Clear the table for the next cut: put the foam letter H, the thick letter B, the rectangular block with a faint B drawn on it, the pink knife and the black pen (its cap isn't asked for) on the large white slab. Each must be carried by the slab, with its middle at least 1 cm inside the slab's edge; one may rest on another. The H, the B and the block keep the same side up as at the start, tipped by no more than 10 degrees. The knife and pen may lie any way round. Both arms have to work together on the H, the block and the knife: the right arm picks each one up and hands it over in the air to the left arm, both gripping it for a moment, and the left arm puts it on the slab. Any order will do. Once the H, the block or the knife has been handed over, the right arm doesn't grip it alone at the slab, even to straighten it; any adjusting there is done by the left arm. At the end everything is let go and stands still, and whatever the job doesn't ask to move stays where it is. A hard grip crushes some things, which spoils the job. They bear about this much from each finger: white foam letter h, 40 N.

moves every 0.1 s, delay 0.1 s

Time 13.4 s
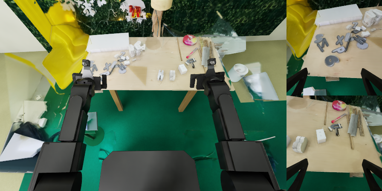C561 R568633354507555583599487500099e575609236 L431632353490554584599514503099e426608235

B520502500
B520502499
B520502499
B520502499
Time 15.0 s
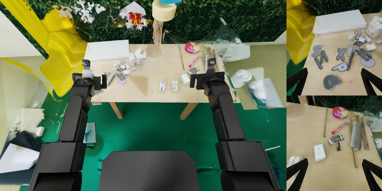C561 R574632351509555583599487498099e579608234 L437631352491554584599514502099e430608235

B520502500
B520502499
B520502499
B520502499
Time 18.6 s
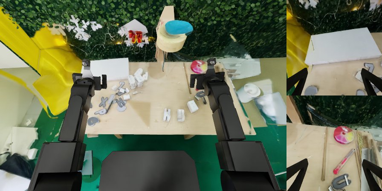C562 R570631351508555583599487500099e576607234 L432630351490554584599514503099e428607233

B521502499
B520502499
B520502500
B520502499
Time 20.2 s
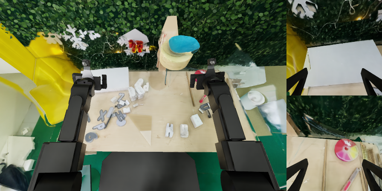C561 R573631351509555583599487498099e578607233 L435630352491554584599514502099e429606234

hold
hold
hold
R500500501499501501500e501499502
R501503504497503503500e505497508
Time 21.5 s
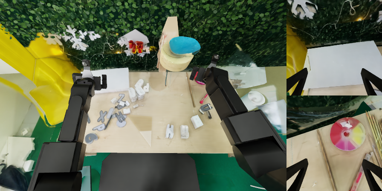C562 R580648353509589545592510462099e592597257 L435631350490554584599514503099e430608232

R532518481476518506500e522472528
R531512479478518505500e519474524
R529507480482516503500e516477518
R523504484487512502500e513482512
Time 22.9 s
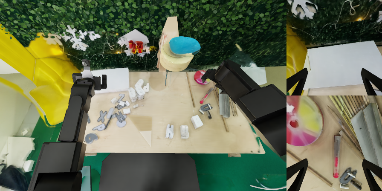C562 R593653343506599508574501433099e601585269 L435631350490554584599514503099e430608232

hold
hold
hold
L502502496498501500500e498499498
L508510485492503499500e494498493
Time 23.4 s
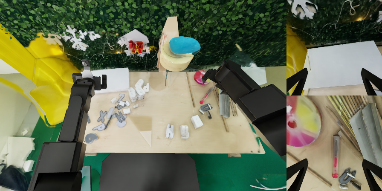C562 R594653343506600507574500433099e601585269 L435632350490554584599514503099e430608231

L514519469484506499500e488497487
L522527452478509499500e481495480
L522527440474511500500e476493477
L524524433473514500500e476491477
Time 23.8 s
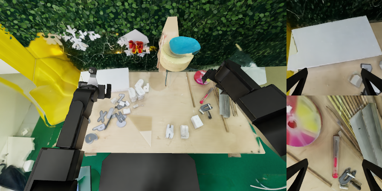C562 R594653343506600507574500433099e601585269 L444644332500579561599508489099e426607226

L523518431474514500500e477491478
L518514433476513502500e479490480
L514507445482511502500e483491484
L508502465490507501500e488493490
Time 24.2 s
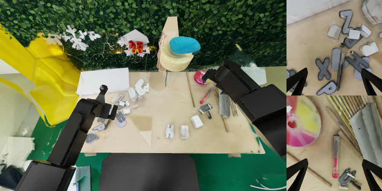C562 R594653343506600507574500433099e601585269 L453652306508596528596501471099e420605220

L502498486497504500500e493496495
L498497496
L497498498
L497498498
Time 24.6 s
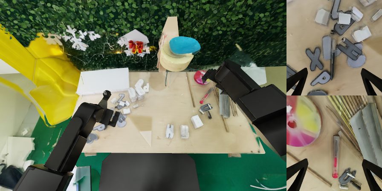C562 R594653343506600507574500433099e601585269 L454652302509596525595499468099e418604218

L497498498
L497498498
L499499498
hold
hold
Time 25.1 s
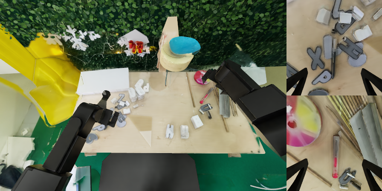C562 R594653343506600507574500433099e601585269 L454652302509596525595500468099e417603218

hold
hold
R500501500500501500460 L499502499500500501460
R500504500500501500460 L499504499500501501460
R499510500499500500460 L498511497499502501460
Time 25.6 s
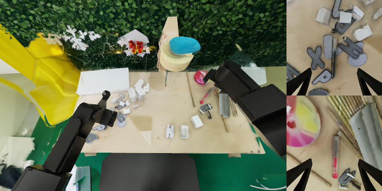C562 R594654342507600507574500432064e601585270 L454652302509596525595500467064e417603217

R500513500499501500468 L497516496499502501460
R499516499500501501484 L496520493498502501476
R495517499500501501500 L496521492498502501493
R497513497 L496517493
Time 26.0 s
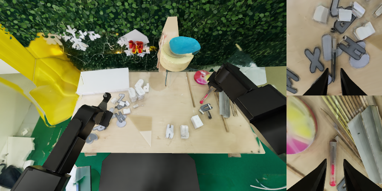C562 R596659343509599508574499432031e600585270 L453656301510596526593500464023e416603217

R496510497 L498512495
R496504500 L499507497
R496502500 L500505498e497498503
R495500501 L500504498
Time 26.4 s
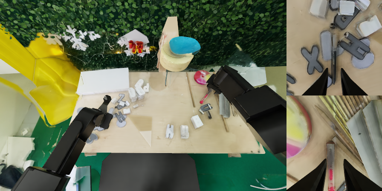C562 R597662342509599506573498432031e598586271 L453659300510596526593500464023e416603217

R495500502 L499503499
R495499502
R495499501
R496499501
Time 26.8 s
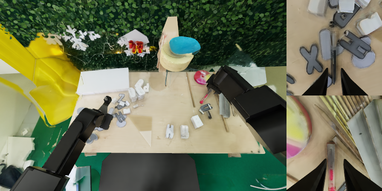C562 R596662342508599506573498432031e598586271 L453660300509596525593500464023e415602217

R497499501
R498499501
hold
hold
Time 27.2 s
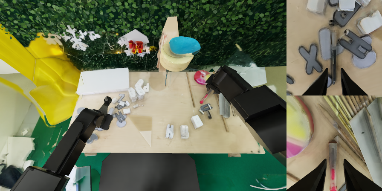C562 R595662342508599506573499432031e598586271 L453660299509597524593500464023e415602217

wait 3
R499501500 L500501501
R499503500 L500503501
R498508499499501500500 L499507501
R497512499 L500510501
R498510498499502500500 L500510500
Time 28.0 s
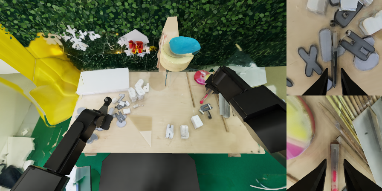C562 R594664343508599507573499432031e596586271 L452663300509596525593500464023e415602217

R499507497 L500508499
R502504497 L501503500
R502503497
R502503497499501500488 L502498501500500500489
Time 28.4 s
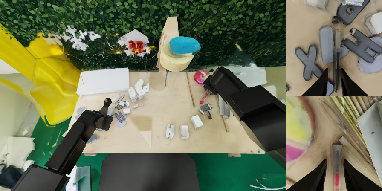C562 R594665343508599507572500431031e595587272 L451665300509597525593500465023e415602218

R502503497499501500488 L502499500500500500489
R502503496498501500494 L502499500500500500494
R503503495 L503499500
R503502496 L503499501
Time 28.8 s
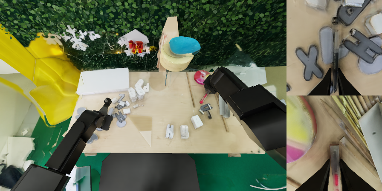C562 R593665344507599507572500431018e595587272 L451665300509596525593500465012e415602218

R502502496 L502499501
R502502497
R502501498
R502500498500500499491 L500499500500500500488
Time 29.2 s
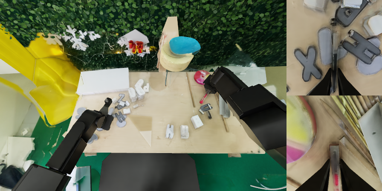C562 R594665344507600507572500430018e595587273 L452665300509596525593500465012e416603218

R502500499500500499491 L500499500500500500488
R501500499500499500495 L500499500500500500494
R501500498500499500495 L500499500500500500494
R500500498500500500495 L500499500500500500494
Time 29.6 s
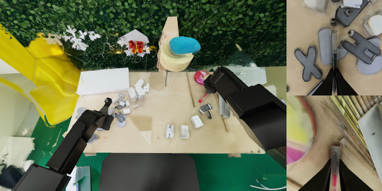C562 R594665344507599507572500430014e595587273 L452665300509596525593500465007e416603218

R499500499500500500504
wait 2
R500499498
R499491499 L500491500
R498483499 L500484500
R496471501 L499473503
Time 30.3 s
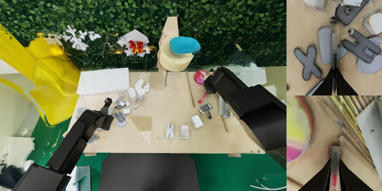C562 R593665341506600504570498429014e596587271 L452664299509597523593500464007e416603218

R495458507504497500500 L497464506502499500494
R478458507508496502500 L489465520503496499494
R464466499509496503500 L482470532503493499494
R446479488509494506500 L470477549502490501494
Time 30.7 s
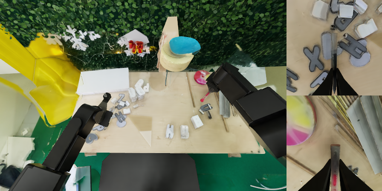C562 R589654338505600507570501428014e599588266 L451653305509597524595499468007e416602222

R439483484509493507500 L467485555501489501494
R434482483510493508500 L463493555500487501494
R433479485511494509500 L465495551499487500494e493488545
R441480477510495509500 L466496550498488500494e493485546
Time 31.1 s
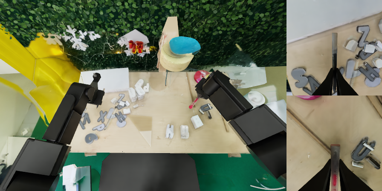C562 R567652327496599515573513433014e597596254 L440647328505596527599499484006e415600239

R448481471510495508500 L464494552499489502494
R458482461510495508500 L465497549499488501494
R463481455510495509500 L468501545498489500494
R466480454510496509500 L475511534498491499494
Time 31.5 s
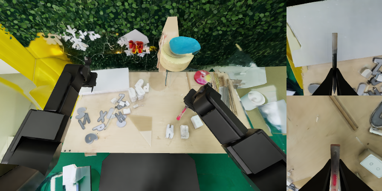C562 R551650309486596523575526439014e592602238 L427644349499596528600502498006e415595257

R466480456510497509500 L484518526498493499494
R459479473510497509500 L493527511497496499494
R455480486509497509500 L497531502496498499494
R448481510510497509500 L498524497
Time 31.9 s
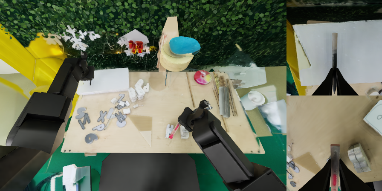C562 R538647294475592531574538444014e586606220 L423652358499596528600500504006e417591267

R442482523510496509500 L499516497
R441486527508496508500 L500508498
R446488531507497506500 L500504499
R462492525505498504500
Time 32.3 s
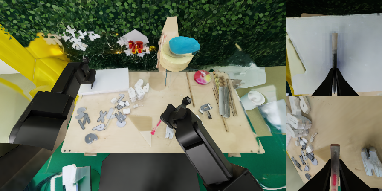C562 R516643301464585540571552453014e573610221 L423656357499597526600500505006e418590268

R473493517503498503500
R488495510
R495494509
R497493509
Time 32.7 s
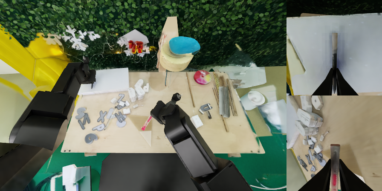C562 R510643303462583540571554454014e567611225 L423656357499597526600500505006e418590268

R497493509
R497494506
R498497502
R498498501
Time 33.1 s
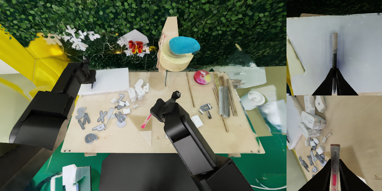C562 R510641305462583541571555455014e567611226 L423656357499597526600500505006e418590268

R499499501
hold
hold
hold
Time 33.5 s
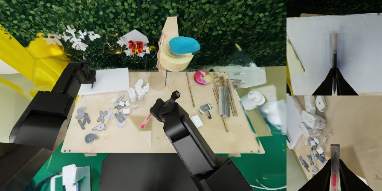C562 R509641305462583541571555455014e567611226 L423656357499597526600500505006e418590268

L500500500500501500521
L500500500500500500521
L499499500500500500516
hold
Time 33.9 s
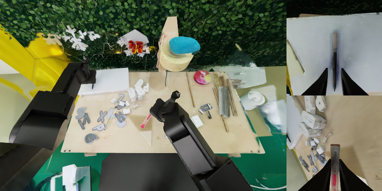C562 R509641305462583541571555455014e567611226 L423657357499597526600500504025e418590269

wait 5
L499497500
L499495500
L499486499
L498478497
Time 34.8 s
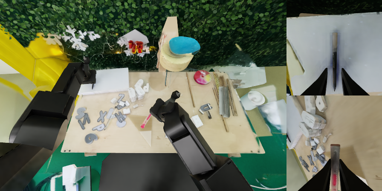C562 R509641305462583541571555455014e567611226 L424656356499597525600500504026e418591268

L502468492504501501500
L501466483505501502500
L512471471508505503517
L523473466512508503517
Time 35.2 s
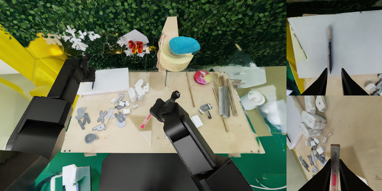C562 R509641305462583541571555455014e567611226 L428645351498596529600502500033e416595258

L532476460514511504509
L535478457515512505500
L539477457516513505500
L541478456515514505500
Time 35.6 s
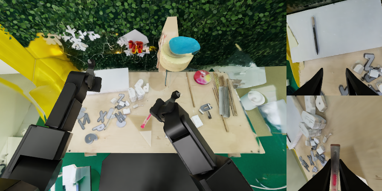C562 R509641306462583541571555455014e567611226 L442638335498588547599510486042e416601239

L541479455514513505500
L541479455514513505500
L542480454514513504500
L543481453513513503500
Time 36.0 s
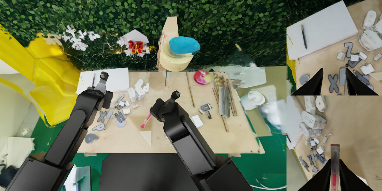C562 R509641306462583541571555455014e567611226 L455632321499578562594522474042e416603224

L543482452512513503500
L543482452513513503500
L545485453512513502500
L545489453511513502500
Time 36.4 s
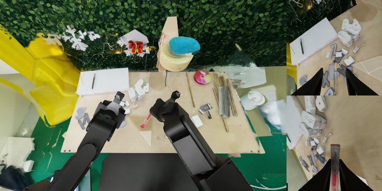C562 R509641306462583541571555455014e567611226 L473625302507562578584538462042e418602208

L546500458511512502500
L546511461510512502500
L544525467509511503500
L540537470507510505500
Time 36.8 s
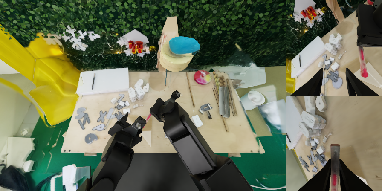C562 R509641306462583541571555455014e567611226 L489623290518545587577549459042e422602199

L529535476503507504500
L520526482501505503500
L508512491500502502500
L504506494
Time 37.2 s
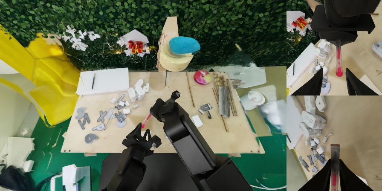C562 R509641306462583541571555455014e567611226 L499632284524539589570556456042e427603196

L501501497
L501501497
L501501496
L501501497
L501501497
hold
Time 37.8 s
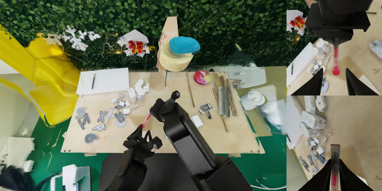C562 R509641306462583541571555455014e567611226 L500633283524540589570556456042e427603195

hold
hold
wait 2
L500502504
L500505507
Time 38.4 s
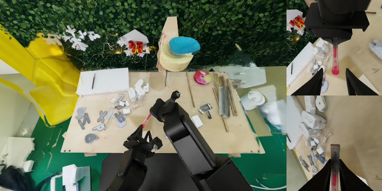C562 R509641306462583541571555455014e567611226 L500634283524540588570556456042e428603196

L500511516
L500514525
L500514528
L498514526
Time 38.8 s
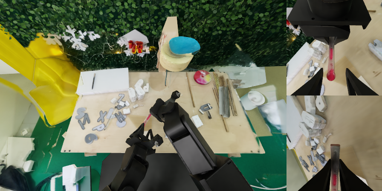C562 R509641306462583541571555455014e567611226 L502639288525540588570555455042e430605200

L498509519
L497505515
L497500510
L496498508
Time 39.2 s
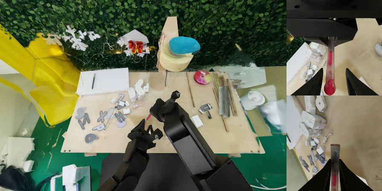C562 R509641306462583541571555455014e567611226 L502643292524541588570555455042e431607203

L496497507
L496497507
L496497507
L496497507
L497497505500499500467
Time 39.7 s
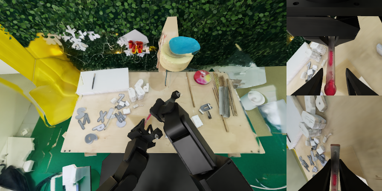C562 R509641306462583541571555455014e567611226 L502642293524541588570556455042e431607204

L499498503500499499467
L500497501500500499480
R500498500 L501498500500500500493
R500498500 L500498500500500500493
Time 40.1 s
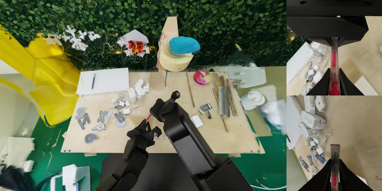C562 R509642306462583541571555455014e567611226 L501642293523541588571555456017e431607204

R500498500 L501499500500500500493
R500498500
R500498500
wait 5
R500499500500500500520
R500499500500500500520
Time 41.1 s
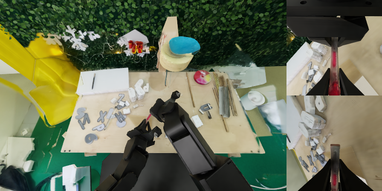C562 R509642306462583541571555455017e567611226 L501642293523541588571555456017e431607204

R500499500500500500513
hold
L498499500
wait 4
R503497499 L498500499
R505495499 L498500498
R512489494500499499500 L491500495
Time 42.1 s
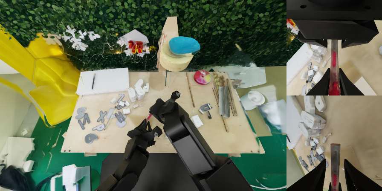C562 R509642305462583541570555455033e569611227 L502642294523540588571555456017e431607204

R518483490500497498500 L485501491
R522485477500490493530 L470502499
R520489466499484490530 L458501508499499499490
R525497473498479487517 L447498526499495498490
